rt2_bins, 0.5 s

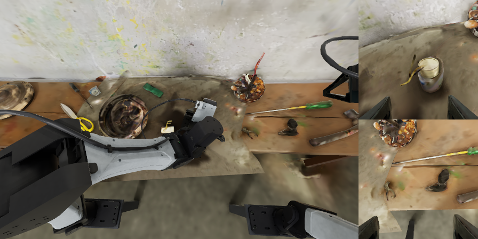R 272 -354 299, 46 0 -89, 1 -100 1, 68. L 339 -58 93, 90 -19 -39, -26 -96 -13, 53. Camera 58 1 555, 47 4 -88, 3 -100 -2

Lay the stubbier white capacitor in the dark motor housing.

0 128 128 128 128 128 128 79 111 174 124 169 188 62 115
